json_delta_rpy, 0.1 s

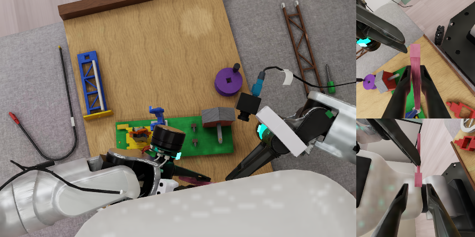R 171 -71 191, -48 85 -22, 27 -10 -96, 22. L 174 -22 189, -18 -74 -65, -84 46 -28, 10. Camera 163 17 781, 19 -4 -98, -20 -98 0

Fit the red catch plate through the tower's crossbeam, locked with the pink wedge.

{"right": {"position": {"x": -0.5, "y": 0.9, "z": -0.3}, "grip": 0.57}, "left": {"grip": 0.00}}
